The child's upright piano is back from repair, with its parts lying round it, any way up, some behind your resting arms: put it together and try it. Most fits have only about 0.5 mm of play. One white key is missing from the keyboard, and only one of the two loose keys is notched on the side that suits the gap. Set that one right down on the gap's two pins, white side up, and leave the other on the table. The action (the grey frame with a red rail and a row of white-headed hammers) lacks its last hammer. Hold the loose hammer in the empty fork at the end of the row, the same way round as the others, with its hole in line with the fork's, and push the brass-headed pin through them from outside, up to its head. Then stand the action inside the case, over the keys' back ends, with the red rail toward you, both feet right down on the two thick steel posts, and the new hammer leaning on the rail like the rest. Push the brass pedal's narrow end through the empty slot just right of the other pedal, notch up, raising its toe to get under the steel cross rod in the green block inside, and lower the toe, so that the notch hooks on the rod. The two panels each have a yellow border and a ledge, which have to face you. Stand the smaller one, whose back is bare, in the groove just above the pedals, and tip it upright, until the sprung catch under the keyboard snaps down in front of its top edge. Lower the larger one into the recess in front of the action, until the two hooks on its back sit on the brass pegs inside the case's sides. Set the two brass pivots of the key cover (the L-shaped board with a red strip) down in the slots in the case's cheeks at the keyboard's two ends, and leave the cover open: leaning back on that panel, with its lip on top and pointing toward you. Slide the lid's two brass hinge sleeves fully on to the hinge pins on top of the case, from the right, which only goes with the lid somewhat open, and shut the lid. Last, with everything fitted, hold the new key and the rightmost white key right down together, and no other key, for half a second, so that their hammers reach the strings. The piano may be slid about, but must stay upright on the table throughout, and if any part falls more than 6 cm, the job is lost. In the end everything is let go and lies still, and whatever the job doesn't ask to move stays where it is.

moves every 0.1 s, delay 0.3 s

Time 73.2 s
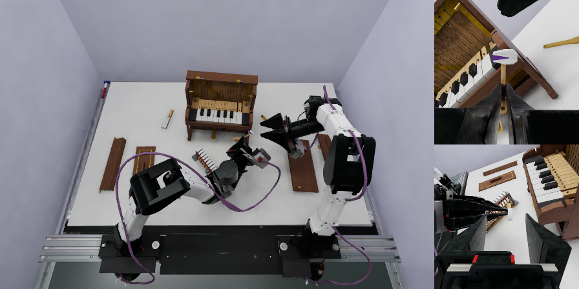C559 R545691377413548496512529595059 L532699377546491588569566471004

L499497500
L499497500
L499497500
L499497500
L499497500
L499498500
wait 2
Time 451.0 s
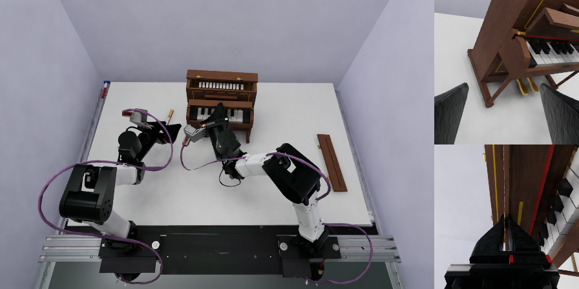C559 R506685402471488595503599514005 L465699392549497587578457455080

R500501501
R500501502
R500502502
R500502502
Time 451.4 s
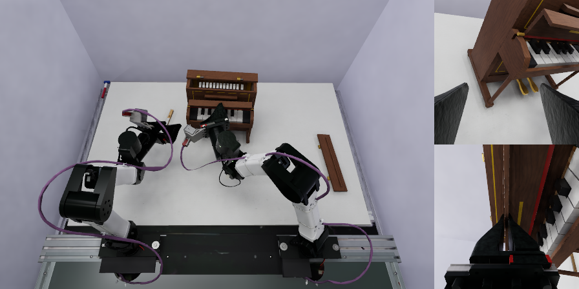C559 R506686402471488595503599514005 L465699392549497587578457455080

R500502501
R499501501
R499501501
hold
R499502501
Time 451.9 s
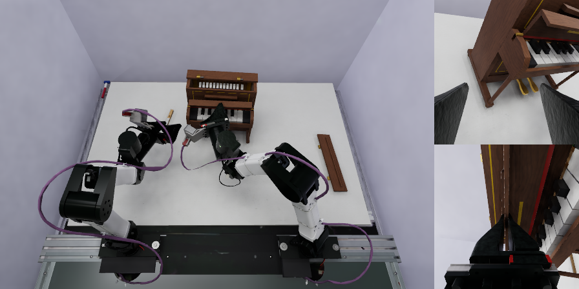C559 R506686403471488595503599513005 L465699392549497587578457455080

R498502500
R496503498
R496503498499499499495
R496503498
R497503499
R496503498
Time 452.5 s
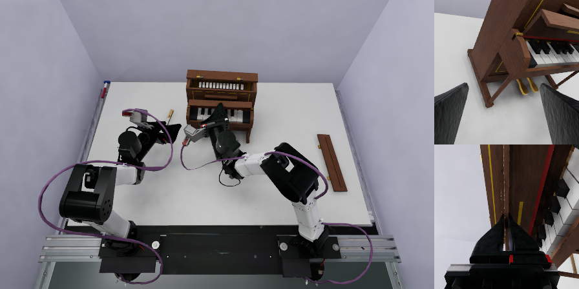C559 R506686403471487595503599514005 L465699392549497587578457455080

R496503498
R497503499
R498503500
R499503500
R498503500
R499503500
R499503500
R499503500
R499502500
R499502500
R499502500
R499502500
R500502501
R501502502
R501501502
R501501502
R500500502
R500500502499500499495
R500499502
hold
R499499500
R497499499
R498500498
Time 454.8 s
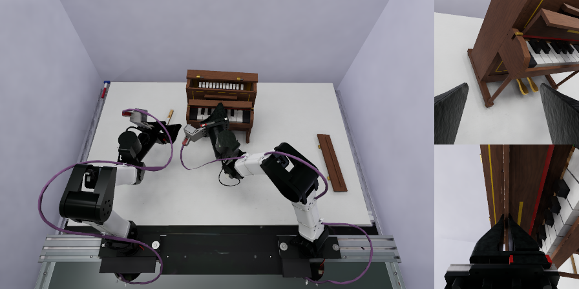C559 R506686403471488595503599514005 L465699392549497587578457455080

R498500498
R498501498
R499501497
R498501497
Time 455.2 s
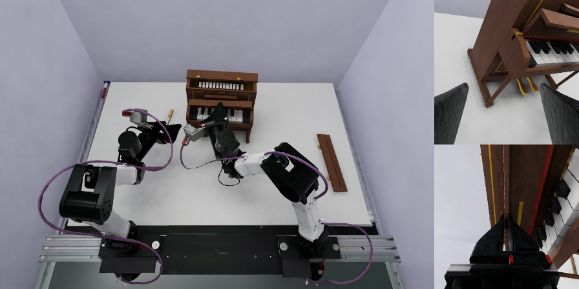C559 R506686403472488595503599513005 L465699392549497587578457455080

R498502496
R498502496
R498502496
R498503496
R498503496
R498503496499499499495
R498503497
R500504498499500498495
R501504500
R501504500
R501504500
R501504500
R501504500
R501504500
R501504500
R501504500
R501504500
R501503500
R501503500
R501503500
hold
R501497500
R501497500
R501497500
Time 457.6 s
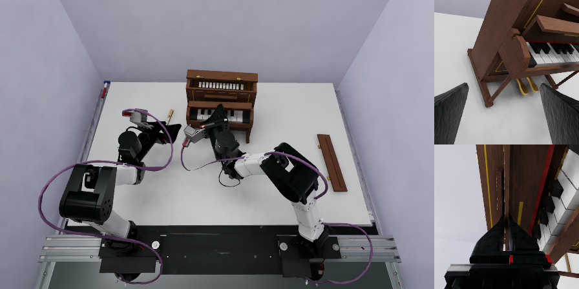C559 R506688403471490595506599512005 L465699392549497587578457455080

R500497500
R500497500
R501497500
R501497500
R500497500
R500497500
R501497500
R500497500
R500497500
R500498500
R500498500
R500498500
R499498499
R497498498
R497498498
R497498498
R497498498
R496497498501500502496
R496497498
R495497498
R495497498
R495497498
R497497499
R498498500502501502496
R498498501502501502496
R498498501502500503496
R499498501502500503496
R498499501502500503496
R499499501502500503496
R499499501502500504496
R499499501501500504496
R499500501501499504496
R499500501501499504496
R499500501501499504496
R500500502501499504496
R500500502501499504495
R500500502500499503495
hold
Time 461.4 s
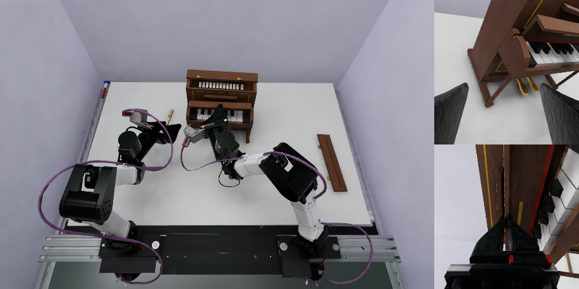C559 R506688403471489595504599513005 L465699392549497587578457455080

hold
hold
hold
hold
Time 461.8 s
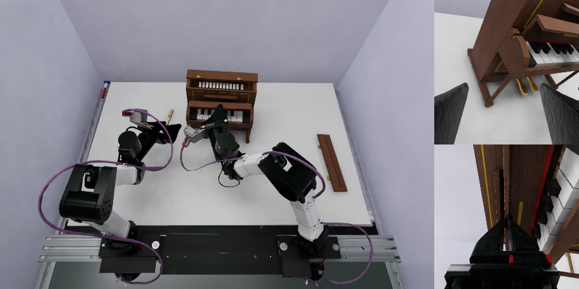C559 R506689403472488595503599513005 L465699392549497587578457455080

hold
hold
R499499501
R499499501
R499499501
R499499501
R499499501
R499499501
R499499501
R499499501
R499499501
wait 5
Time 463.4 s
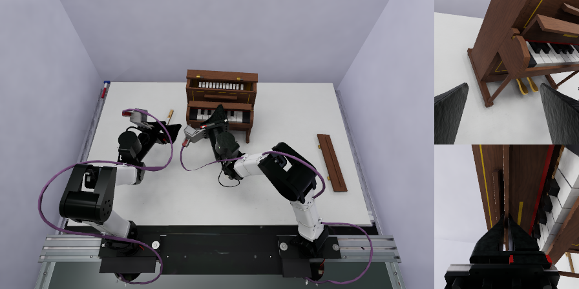C559 R506689403472488595502599513005 L465699392549497587578457455080

hold
R499499501
hold
R499499501500499501496
R498499501498499501496
R498499501496499501496
R499499502493499501496
R500499504490500501496
R500498505487500500496
R500499505486500500496
R500498505485500500496
R500498505485500500496
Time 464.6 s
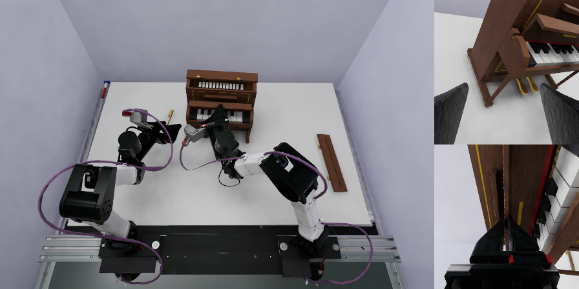C559 R506689403472492596500600509005 L465699392549497587578457455080

R500498504484500500496
R501499504484499500496
R500499503485499500496
R501499503485499500496
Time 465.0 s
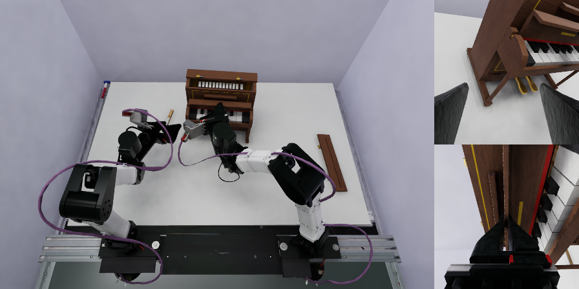C559 R505689405472503596499600496005 L465699392549497587578457455080

R500499502487499500496
R500499501489498500496
R501499499492498500496
R501499498494498499496
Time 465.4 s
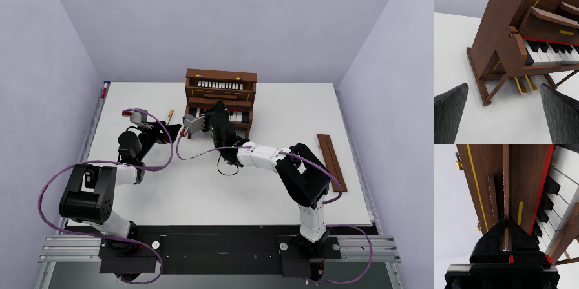C559 R505688407473516595498598483005 L465699392549497587578457455080

R501499498496499499496
R501499497
R501499497
R502499497
